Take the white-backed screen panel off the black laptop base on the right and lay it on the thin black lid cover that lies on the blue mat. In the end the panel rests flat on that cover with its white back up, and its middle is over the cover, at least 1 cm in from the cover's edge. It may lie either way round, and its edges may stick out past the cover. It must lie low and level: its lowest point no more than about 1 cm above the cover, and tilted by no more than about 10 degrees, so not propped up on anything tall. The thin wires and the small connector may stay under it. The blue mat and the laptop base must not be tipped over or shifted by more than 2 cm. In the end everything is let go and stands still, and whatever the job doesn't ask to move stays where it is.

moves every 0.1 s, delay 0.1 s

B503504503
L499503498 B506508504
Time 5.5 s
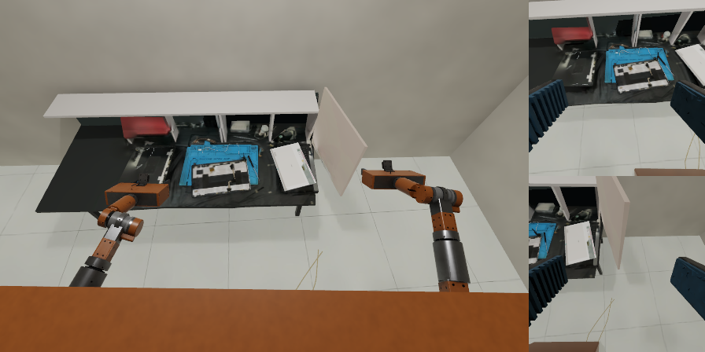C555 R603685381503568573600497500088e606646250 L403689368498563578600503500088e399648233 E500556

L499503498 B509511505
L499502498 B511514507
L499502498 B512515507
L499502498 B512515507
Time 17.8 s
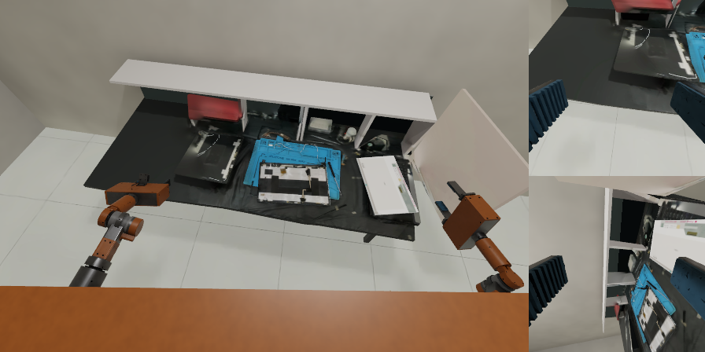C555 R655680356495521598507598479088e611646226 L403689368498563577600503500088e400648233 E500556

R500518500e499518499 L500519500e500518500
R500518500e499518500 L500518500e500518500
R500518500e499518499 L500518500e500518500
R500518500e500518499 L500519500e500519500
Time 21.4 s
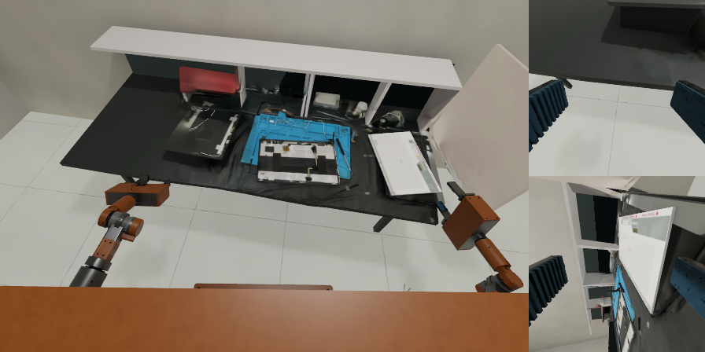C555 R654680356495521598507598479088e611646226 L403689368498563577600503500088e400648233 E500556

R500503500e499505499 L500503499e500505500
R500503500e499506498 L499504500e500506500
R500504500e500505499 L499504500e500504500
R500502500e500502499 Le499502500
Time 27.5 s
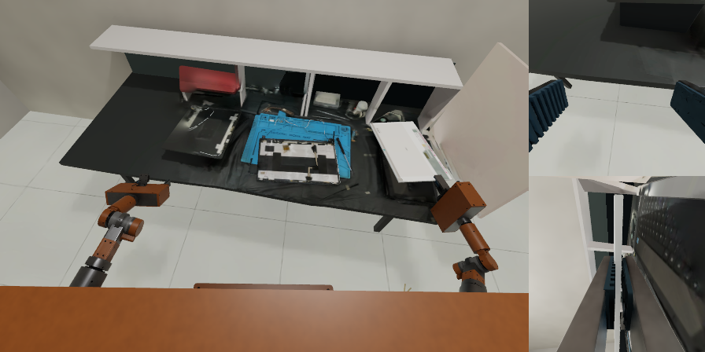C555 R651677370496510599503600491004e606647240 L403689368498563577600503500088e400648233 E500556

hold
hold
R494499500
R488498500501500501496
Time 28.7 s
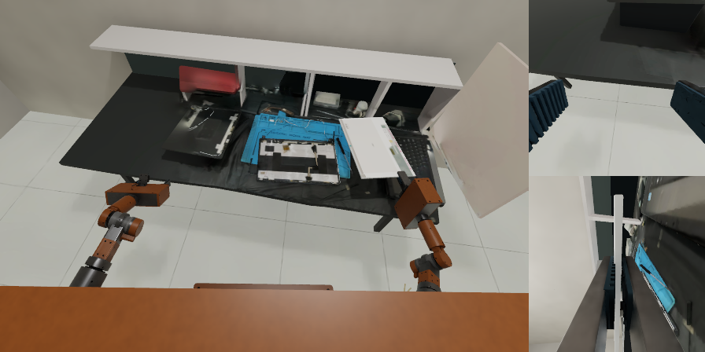C555 R614673370495508600502600492004e579647232 L403689368498563577600503500088e400648233 E500556

R431501501500498501496
R431501501500498501496e450486500
R431500501500498501496e450483501
R431500501
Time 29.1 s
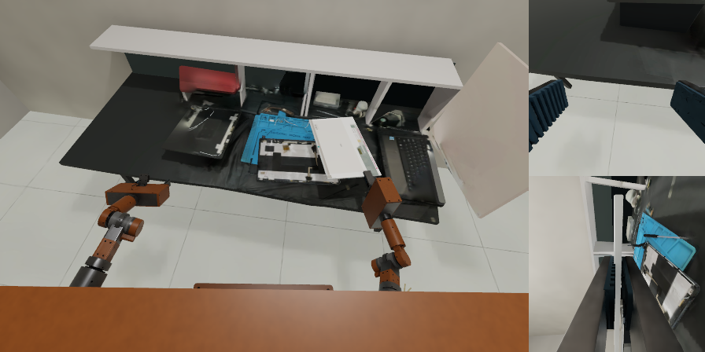C555 R585673371492509599503600492004e560642231 L403689368498563577600503500088e400648233 E500556

R438501501500499501496
R443503501499499501496
R456511501495499500496
R464518501492499500496e488494497
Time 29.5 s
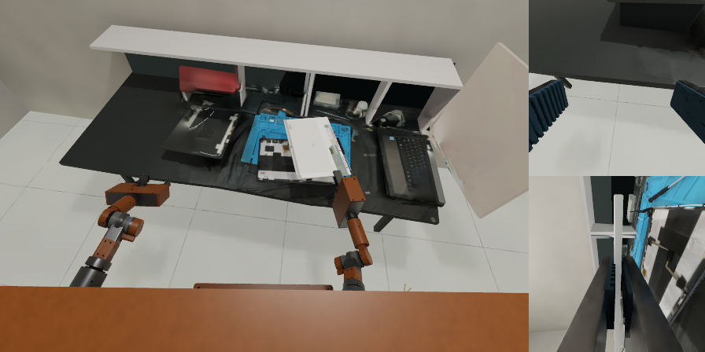C555 R561674371490511599503599490004e544635231 L403689368498563577600503500088e400648233 E500556

R476521500493500500496
R485523500494500499496
R492521500496500500496
R496516500e506504504
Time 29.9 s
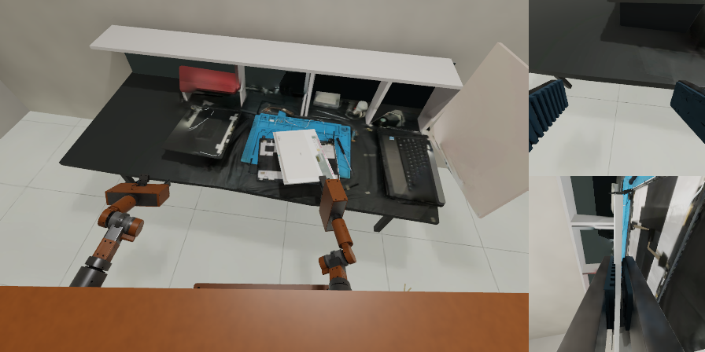C555 R552683371491520597504598480004e541633232 L403689368498563577600503500088e400648233 E500556

R499512500e508505502
R498509501
R500505501
hold
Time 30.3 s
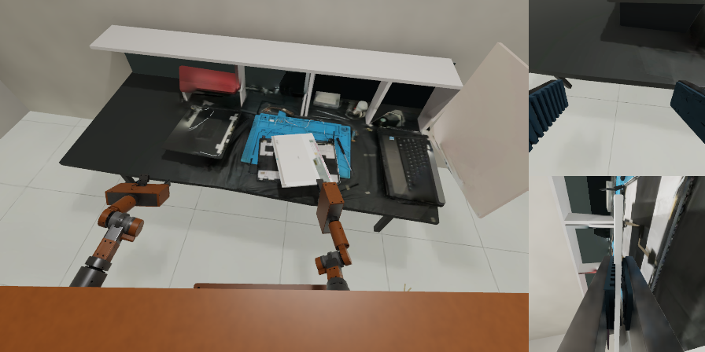C555 R551688371490521597503598479004e543634233 L403689368498563577600503500088e400648233 E500556

hold
hold
R499501500499499499540
R499502501497499499540
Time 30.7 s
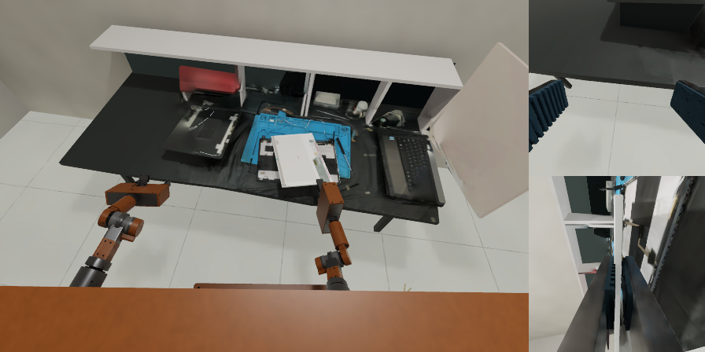C555 R551688371490521597503598479008e543634233 L403689368498563577600503500088e400648233 E500556

R500505502496500499540
R500507503496500499540
R499507504495499499540e511507498
R500507504495499499538e514509498
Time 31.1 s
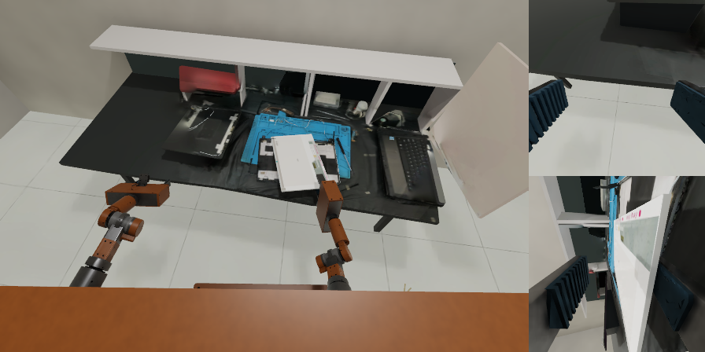C555 R551689372490527596503596474056e544635233 L403689368498563577600503500088e400648233 E500556

R500507503496500498526
R500507503495500499513
R499505503496500500500e514508498
R501504502498500498500
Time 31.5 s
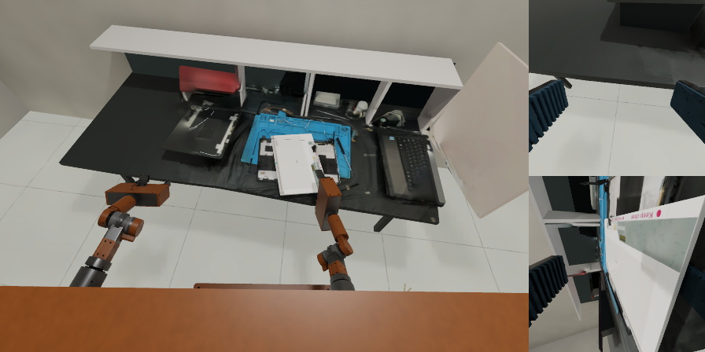C555 R550692374490533594503594467088e548638233 L403689368498563577600503500088e400648233 E500556

R500503496
R501502491
R502501484e505503483
R503502479e506503478
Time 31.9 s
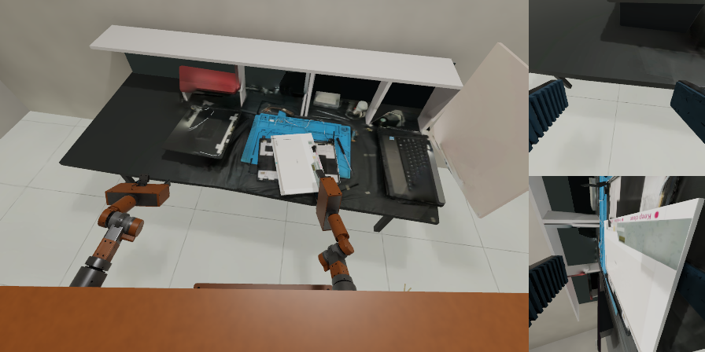C555 R551691373490534594505594467088e551639230 L403689368498563577600503500088e400648233 E500556

R503501475
R503499473
R503495473
R503491474
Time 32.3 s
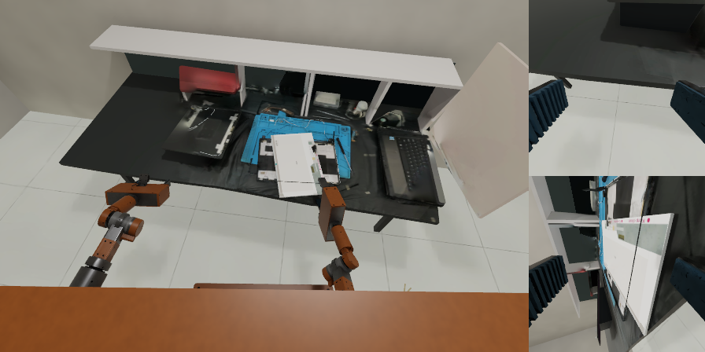C555 R552690363490533594505594467088e553639220 L403689368498563577600503500088e400648233 E500556

R502491481
R501492487
R501496493
R501500497e497499498
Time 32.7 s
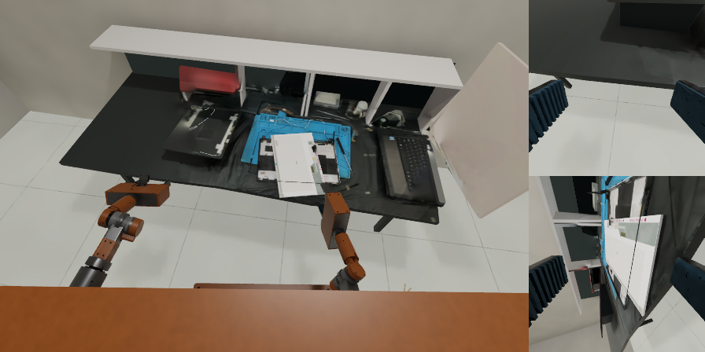C555 R552686356490534594505594467088e556640212 L403689368498563577600503500088e400648233 E500556

Re495499501
hold
hold
hold
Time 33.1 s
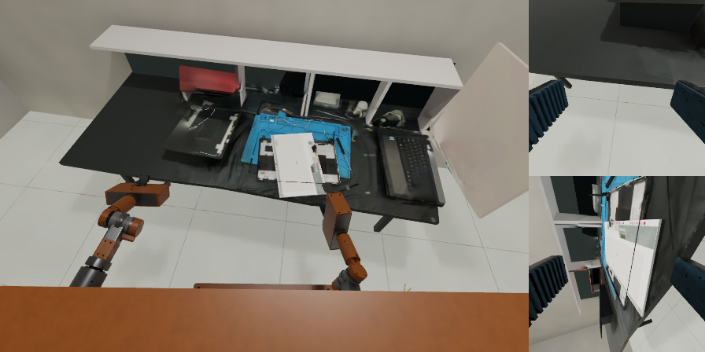C555 R553686356490534594505594467088e556639211 L403689368498563577600503500088e400648233 E500556

hold
hold
hold
hold
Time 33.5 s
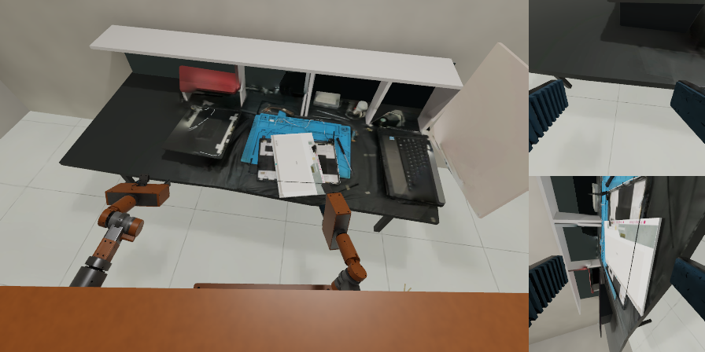C555 R553686356490534594506594467088e556639211 L403689368498563577600503500088e400648233 E500556

hold
hold
hold
hold
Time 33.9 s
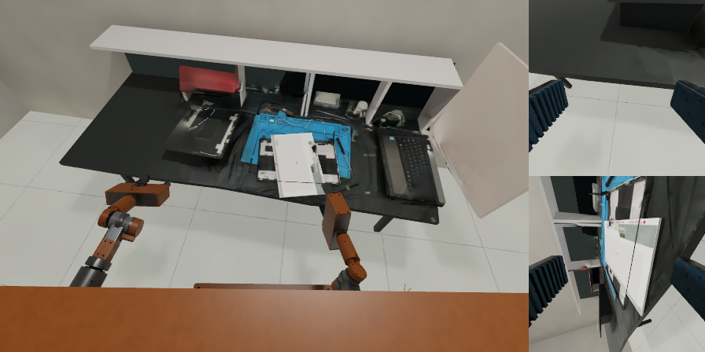C555 R553686355490534594506594467088e556639211 L403689368498563577600503500088e400648233 E500556

hold
hold
hold
hold
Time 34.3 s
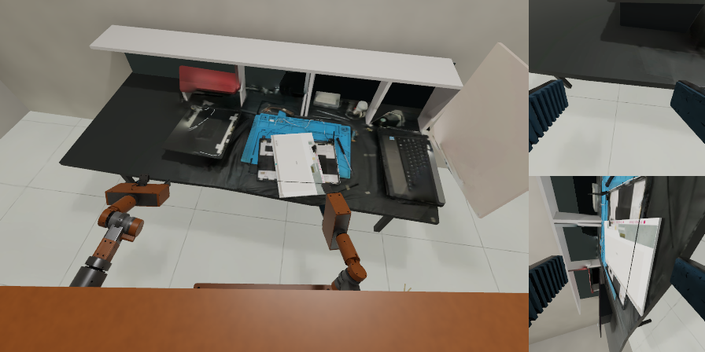C555 R553686355490534594506594467088e556639211 L403689368498563577600503500088e400648233 E500556

done
